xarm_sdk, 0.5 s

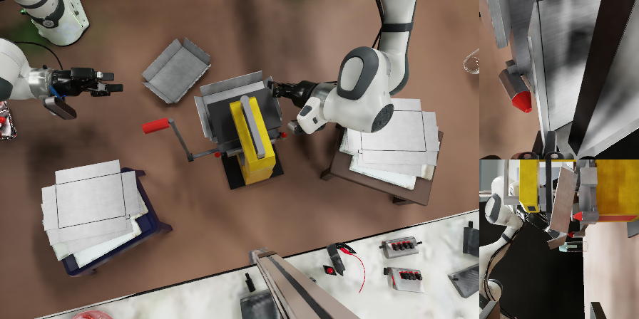R 390 -299 229, 20 98 -2, -2 -2 -100, 70. L 499 141 223, -63 -48 -60, 13 -84 53, 3. Camera 872 -43 1078, -20 5 -98, 23 97 0
right.set_servo_cartesian([390.2, -299.1, 229.2, -91.3, 0.8, -11.7])
right.set_gripper_position(672)
left.set_servo_cartesian([499.3, 141.1, 222.6, 138.6, 36.5, -18.7])
left.set_gripper_position(30)

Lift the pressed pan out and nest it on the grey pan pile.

right.set_servo_cartesian([395.3, -301.9, 232.5, -89.9, 0.3, -11.2])
right.set_gripper_position(678)
left.set_servo_cartesian([410.0, 143.7, 254.0, 134.7, 40.9, -19.5])
left.set_gripper_position(0)
